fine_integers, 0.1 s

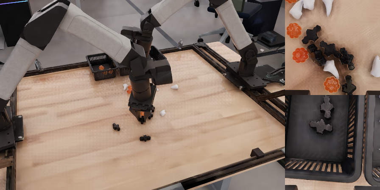R 164 -65 18, 40 3 -91, 6 -100 -1, 16. L -85 25 15, 33 -23 -92, -58 -82 0, 18. Camera -727 264 595, 77 -29 -57, -35 -94 0
16386,-6521,1808,-30544,-847,-6474,1584,-8521,2490,1456,28256,-8959,5906,1783

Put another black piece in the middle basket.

16387,-6528,1808,-30547,-848,-6475,0,-8530,2414,1707,28258,-8960,5907,0
